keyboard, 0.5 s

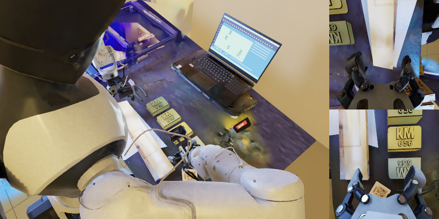R 69 865 406, -34 78 53, 84 -1 55, 119. L -207 858 650, 26 87 -42, -85 0 -53, 102. Camera 915, 0 81 59, 100 0 0

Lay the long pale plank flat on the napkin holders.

R> a47 f1 s22 k3 e1 l3
